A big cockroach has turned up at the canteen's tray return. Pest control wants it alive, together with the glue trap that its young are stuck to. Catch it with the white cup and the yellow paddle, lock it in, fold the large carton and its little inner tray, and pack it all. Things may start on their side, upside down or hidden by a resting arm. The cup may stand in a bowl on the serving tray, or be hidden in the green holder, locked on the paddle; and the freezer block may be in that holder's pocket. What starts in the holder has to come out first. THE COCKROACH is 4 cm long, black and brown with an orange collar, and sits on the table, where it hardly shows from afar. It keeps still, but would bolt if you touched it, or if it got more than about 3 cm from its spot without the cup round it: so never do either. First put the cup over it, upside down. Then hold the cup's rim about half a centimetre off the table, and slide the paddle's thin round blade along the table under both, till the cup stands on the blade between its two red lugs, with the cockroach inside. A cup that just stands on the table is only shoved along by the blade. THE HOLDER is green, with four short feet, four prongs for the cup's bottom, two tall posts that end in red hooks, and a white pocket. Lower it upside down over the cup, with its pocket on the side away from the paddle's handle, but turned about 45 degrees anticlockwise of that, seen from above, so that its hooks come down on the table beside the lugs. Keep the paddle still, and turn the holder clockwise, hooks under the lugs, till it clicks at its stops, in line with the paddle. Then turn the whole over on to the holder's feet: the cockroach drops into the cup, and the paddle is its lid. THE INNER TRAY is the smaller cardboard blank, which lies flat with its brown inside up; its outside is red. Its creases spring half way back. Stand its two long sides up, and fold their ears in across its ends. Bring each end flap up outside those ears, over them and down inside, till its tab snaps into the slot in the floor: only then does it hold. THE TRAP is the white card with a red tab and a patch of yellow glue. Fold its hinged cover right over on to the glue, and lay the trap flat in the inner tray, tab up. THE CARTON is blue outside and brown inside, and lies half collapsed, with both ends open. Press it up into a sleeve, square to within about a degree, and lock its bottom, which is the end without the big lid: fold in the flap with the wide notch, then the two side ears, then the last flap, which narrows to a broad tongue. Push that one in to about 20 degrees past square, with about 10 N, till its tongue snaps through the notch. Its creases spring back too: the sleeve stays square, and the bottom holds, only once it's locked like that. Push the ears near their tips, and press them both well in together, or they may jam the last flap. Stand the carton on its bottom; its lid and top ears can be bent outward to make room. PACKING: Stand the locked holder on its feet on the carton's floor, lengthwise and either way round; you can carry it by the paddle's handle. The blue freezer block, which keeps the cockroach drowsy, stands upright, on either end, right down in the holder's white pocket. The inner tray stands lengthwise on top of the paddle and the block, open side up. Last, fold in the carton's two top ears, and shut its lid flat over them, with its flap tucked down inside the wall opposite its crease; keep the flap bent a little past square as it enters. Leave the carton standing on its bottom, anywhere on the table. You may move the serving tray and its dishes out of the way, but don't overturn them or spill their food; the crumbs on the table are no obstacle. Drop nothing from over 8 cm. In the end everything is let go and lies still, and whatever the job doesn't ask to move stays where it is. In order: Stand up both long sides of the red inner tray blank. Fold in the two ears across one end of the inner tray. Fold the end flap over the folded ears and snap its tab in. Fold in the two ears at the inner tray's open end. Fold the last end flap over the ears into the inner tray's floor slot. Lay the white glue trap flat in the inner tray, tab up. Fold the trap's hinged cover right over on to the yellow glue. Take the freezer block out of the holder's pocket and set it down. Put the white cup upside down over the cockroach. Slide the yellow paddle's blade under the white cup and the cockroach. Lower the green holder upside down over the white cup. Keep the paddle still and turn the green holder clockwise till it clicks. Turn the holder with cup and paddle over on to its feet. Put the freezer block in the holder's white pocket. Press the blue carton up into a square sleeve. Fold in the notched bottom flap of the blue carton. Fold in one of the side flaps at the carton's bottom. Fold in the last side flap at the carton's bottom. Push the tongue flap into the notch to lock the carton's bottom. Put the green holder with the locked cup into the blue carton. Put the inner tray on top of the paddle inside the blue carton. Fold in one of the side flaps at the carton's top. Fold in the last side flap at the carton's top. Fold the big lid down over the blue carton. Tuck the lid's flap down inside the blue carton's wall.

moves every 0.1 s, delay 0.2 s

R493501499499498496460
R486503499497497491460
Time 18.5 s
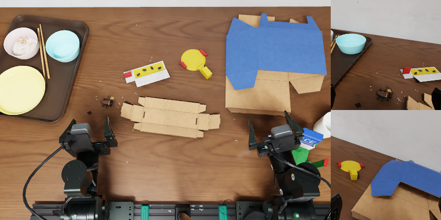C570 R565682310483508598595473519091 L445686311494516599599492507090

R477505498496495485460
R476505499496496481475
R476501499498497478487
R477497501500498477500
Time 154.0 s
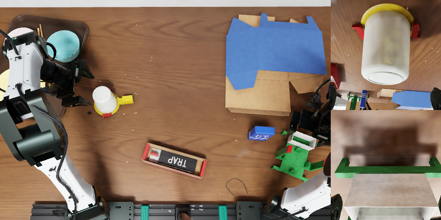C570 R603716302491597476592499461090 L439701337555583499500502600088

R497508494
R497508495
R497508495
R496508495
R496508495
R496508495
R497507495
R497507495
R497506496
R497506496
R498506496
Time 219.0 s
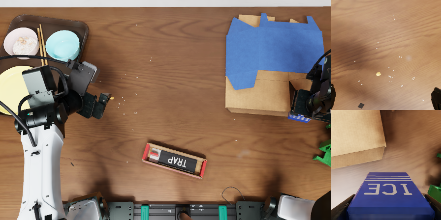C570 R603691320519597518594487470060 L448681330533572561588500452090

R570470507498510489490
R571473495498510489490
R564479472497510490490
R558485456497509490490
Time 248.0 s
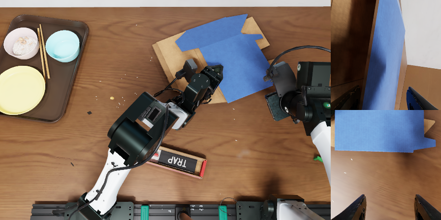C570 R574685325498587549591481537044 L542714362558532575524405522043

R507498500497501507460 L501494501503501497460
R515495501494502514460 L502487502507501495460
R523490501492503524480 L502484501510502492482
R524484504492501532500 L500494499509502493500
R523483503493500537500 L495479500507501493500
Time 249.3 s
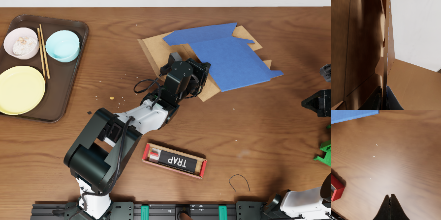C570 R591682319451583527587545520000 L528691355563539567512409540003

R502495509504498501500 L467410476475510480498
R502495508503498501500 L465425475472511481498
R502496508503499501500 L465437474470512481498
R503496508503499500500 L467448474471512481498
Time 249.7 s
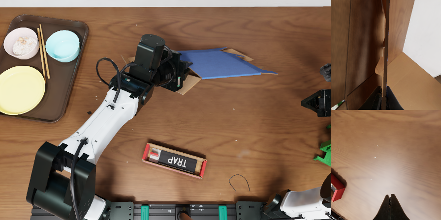C570 R591681319450582528587545521000 L513675347569556546506432573003

R503497508503499500500 L468458473472512480498
R502497508503499500500 L470471477474512481498
R502497508 L470479481476511481498
R502497507 L475490487482510482498
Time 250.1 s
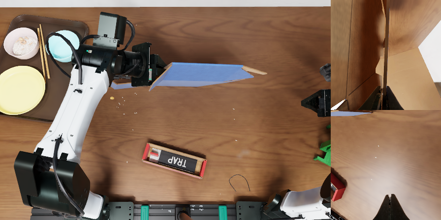C570 R591681319450582528587545521000 L496666336578561512503477597003

R502497507 L477498493489508483498
R502497507 L487504499499505486498
R502497507 L495510503505503490498
R502497507 L502511510506503495498
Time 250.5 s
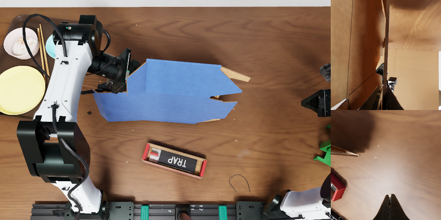C570 R591681319450582528587545521000 L488670330584553491508505600003

R502497507 L502515517504502500498
R501498505 L500520522502502503498
R500499503 L498524523501502505498
R500499502 L498529522499502506498
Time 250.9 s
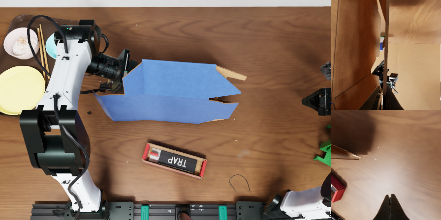C570 R591681320450582529586545522000 L488673333588547491510501600003

R501499502 L497534520498501507498
R490501506498500505500 L497537517498501507498
R480504510495500511500 L497538515497501508498
R467507514491502519500 L497537514497501508498
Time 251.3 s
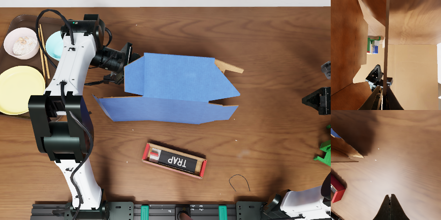C570 R591680321449581529586545523000 L489680341588548492510498599003

R459507518489503524500 L498536514499501507498
R453508517487505527500 L497539508498502508498
R452509517486506529500 L496542503497502508498
R451508516485507530500 L494543501497502509498
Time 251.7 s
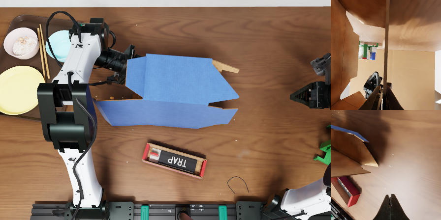C570 R583684325436573524577561518000 L489690346587548490510502599003

R451509516484507531500 L494544499497502509498
R451507515484507531500 L493538497497502510498
R452505515484507531500 L492532495498502510498
R464501510486506525500 L492529494498502510498
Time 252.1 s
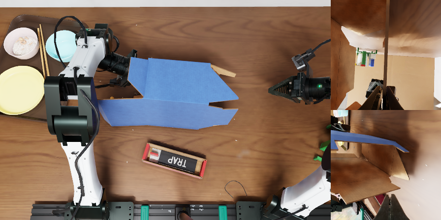C570 R569687332419556519558581506000 L489700348586549489510503599003

R475498505488506520500 L491530494497502511498
R485498501492504512500 L491530494497502511498
R489500497493502508500 L491530494497503511498
R490503495494500505500 L491529494497503511498
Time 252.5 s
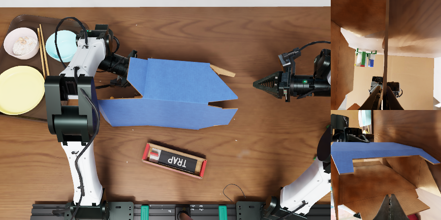C570 R561687337410539520539592496000 L489700348587549490510503599003

R491505495495500503500 L491529494497503511498
R492506494495499502500 L491529494497503511498
R492506494495499502500 L491529494497503511498
R492506494496499502500 L491529494497503511498
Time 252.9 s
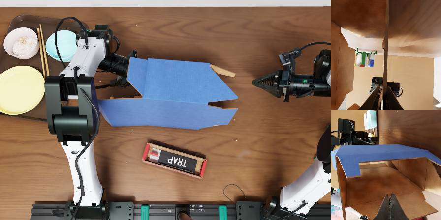C570 R560686337409536522535593494000 L489700348587549490510503599003

R492506494496499502500 L491529494497503511498
R492506494496499502500 L491529494497503511498
R492506494496499502500 L491529494497503511498
R492506494496499501500 L491529494497503511498
R492506494496499501500 L491529494497503511498
R492506494496499501500 L491529494497503511498
R493505494496499501500 L491529494497503511498
R492505493496499501500 L491529494497503511498
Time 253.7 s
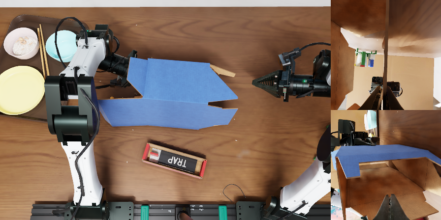C570 R560686337409535522535594493000 L489700348587549490510503599003

R492505494497498501500 L491529494497503511498
R493505494497498501500 L491529494497503511498
R493505494497498501500 L491529494497503511498
R493505495497498501500 L491529494497503511498
R493505495497498501500 L491529494497503511498
R493505495497498501500 L491529494497503511498
R493505495 L491529494497503511498
R493505495 L491529494497503511498
R494504495 L491529494497503511498
R495504496 L491529494497503511498
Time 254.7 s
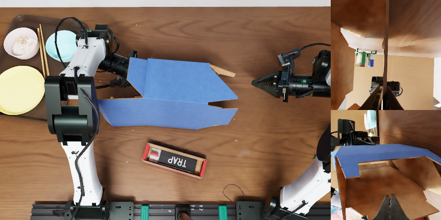C570 R559686337409535521534594492000 L489700348587549490510503599003

R495504496 L491529494497503511498
R491497507499497500500 L491526493500502511498
R487490519499496500500 L491523493502502510498
R479482532499494500500 L491527491502502511498
R475478539498493501500 L491530491502503511498
R468484525497493501500 L491530492500503511498
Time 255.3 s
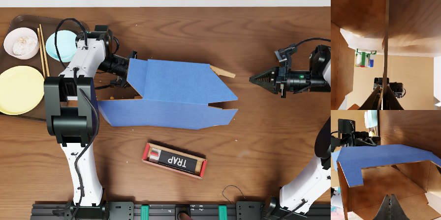C570 R557685341408535518535594494000 L489700347587549491510501600003

R464492510497495501500 L491530493499503511498
R462497498496496501500 L491530493499503511498
R462497493495497501500 L491529493499503511498
R473495478495498501500 L491530493499502511498
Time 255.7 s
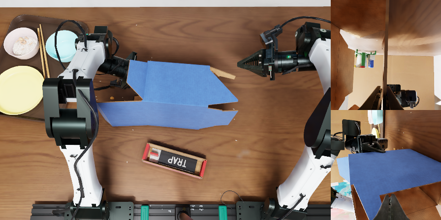C570 R546681350407535511535593499000 L489700347587549492509499600003

R484491467496499500500 L491530493499503511498
R490488462 L491530493498503511498
R489490463 L491530494498503511498
R484494465 L491529494498503511498
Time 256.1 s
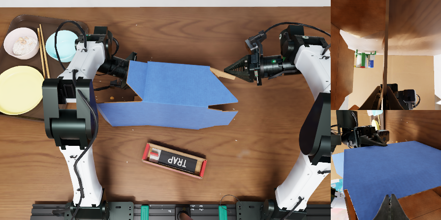C570 R539682342407535507535594495000 L489700347587549493509498600003

R477497466498501499500 L491529494498502511498
R470498470496501499500 L491529494498502511498
R465498474493501499500 L491530494498502511498
R462498482492501499500 L491530494498502511498
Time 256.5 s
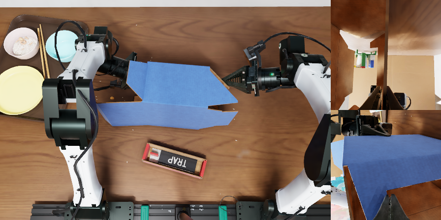C570 R535681335407535510536593501000 L489700347587549493510498600003

R461498487491501500500 L491530494498502511498
R493506482489502501500 L491529494497502511498
R522514472488501502500 L492529494497502512498
R534513463494499501500 L492529495497502512497
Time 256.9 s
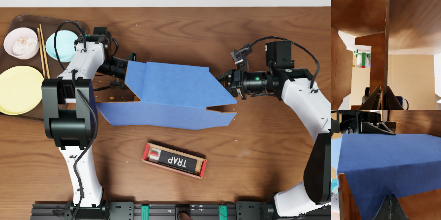C570 R527682333408537511537593501000 L489700347587549493510497599003

R536507465507499501500 L491529495496502512498
R517506461512496498500 L491529495497502512498
R501505455512495495500 L491529495497502512498
R493503451510496494500 L491529495497502512498
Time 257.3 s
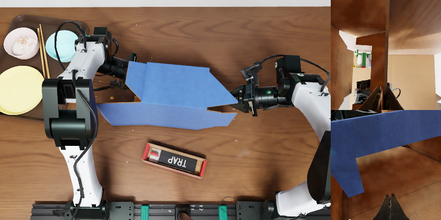C570 R536687322407537507536592485000 L489700346587549493510497599003

R494506449505498493500 L491529495497502512498
R511495475502497492500 L491529495497502512498
R529483501500496491500 L491529495497502512498
R539472523505494491500 L491529495497502512498
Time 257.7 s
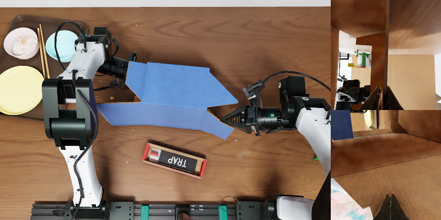C570 R535686305409541505540591491000 L489700346587549493510497599003

R542469532514491490500 L491529495497502512498
R525464530514490486500 L491529495497502512498
R509460530512491482500 L491529495497502512498
R489467521509494483500 L491529495497502512498
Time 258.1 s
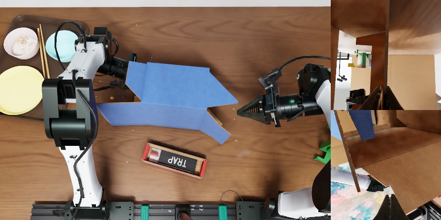C570 R546675312411545501544589487000 L489700346587549493510497599003

R475479511504497487500 L491529495497502512498
R470500502496501492500 L491529495497502512498
R470507498495503495500 L491529495497502512498
R485516495494505498500 L491529495497502512498
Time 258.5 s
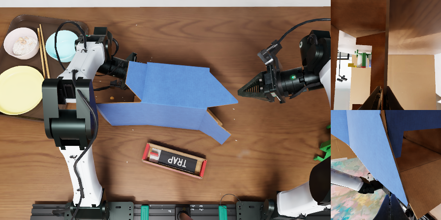C570 R542665321417556500556583503000 L489700346587549493510497599003

R498526492493505500500 L491529495497502512498
R501535494494504504500 L491529495497502512498
R497538497496503507500 L491529495497502512498
R487535496496502511500 L491529495497502512498
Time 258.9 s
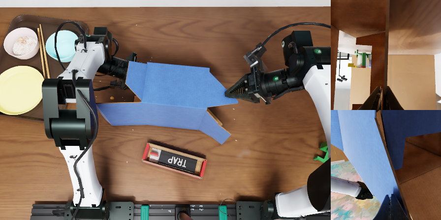C570 R536671321417556500556583501000 L489700346587549493510497599003

R479532495494501513500 L491529495497502512498
R471523493493500514500 L491529495497502512498
R465516492493500514500 L491529495497502512498
R462506491492500511500 L491529495497502512498
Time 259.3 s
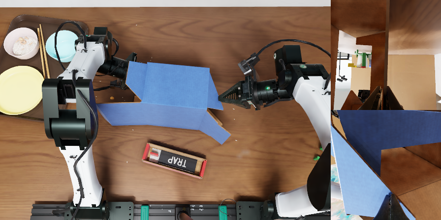C570 R531683323411545503545589504000 L489700346587549493510497599003

R461500490489500508500 L491529495497502512498
R497506491488502503500 L491529495497502512498
R533514492489503499500 L491529495497502512498
R555524494496502496500 L491529495497502512498
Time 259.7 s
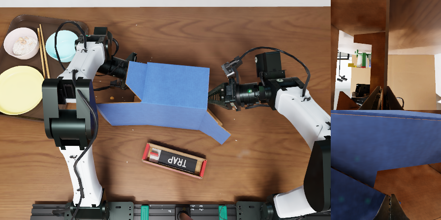C570 R522686324408538503538592504000 L489700346587549493510497599003

R562529505509499493500 L491529495497502512498
R550540501514499487500 L491529495497502512498
R540554495515501480500 L491529495497502512498
R528562488507503477500 L491529495497502512498
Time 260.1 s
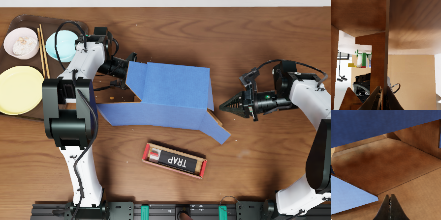C570 R538694321409541501540590485000 L489700346587549493510497599003

R523564483498506476500 L491529495497502512498
R511556487495505481500 L491529495497502512498
R501551488492504486500 L491529495497502512498
R498537493493503491500 L491529495497502512498
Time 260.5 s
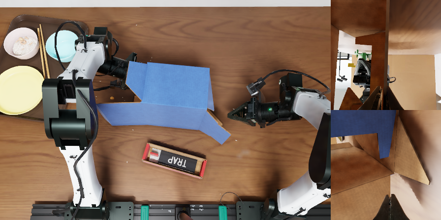C570 R546712320418556510556583496000 L489701346587549493510497599003

R497527496493503494500 L491529495497502512498
R500515498495503496500 L491529495497502512498
R500510496496502497500 L491529495497502512498
R500508494496501497500 L491529495497502512498
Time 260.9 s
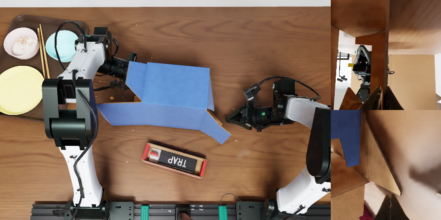C570 R546721320423563511562578492000 L489701346587549493510497599003

R500507494497501497500 L491529495497502512498
R500507494497501498500 L491529495497502512498
R500507494497501498500 L491529495497502512498
R499507494498500498500 L491529495497502512498
